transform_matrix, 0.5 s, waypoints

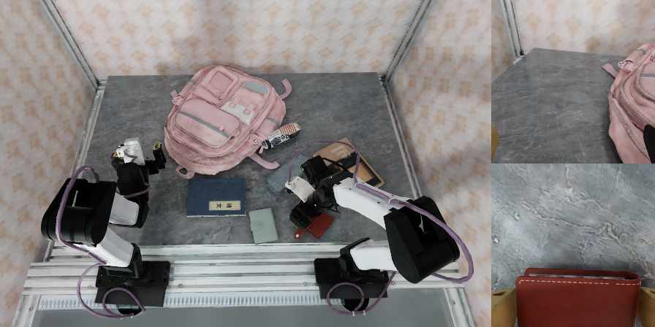R 181 -197 16, 10 19 -98, 73 -68 -6, 78. L 361 312 121, 97 16 -18, 17 -98 3, 97. Camera -176 -11 957, 49 0 -87, -2 -100 -1
right matrix: 0.674 0.732 0.098 0.181 0.711 -0.679 0.185 -0.197 0.202 -0.055 -0.978 0.016; gripper: 0.078
left matrix: 0.167 0.170 0.971 0.361 0.062 -0.985 0.162 0.312 0.984 0.033 -0.175 0.121; gripper: 0.097

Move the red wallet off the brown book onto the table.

right matrix: 0.667 0.728 0.160 0.190 0.706 -0.685 0.176 -0.197 0.238 -0.005 -0.971 0.013; gripper: 0.060
left matrix: 0.166 0.170 0.971 0.361 0.062 -0.985 0.162 0.313 0.984 0.033 -0.174 0.121
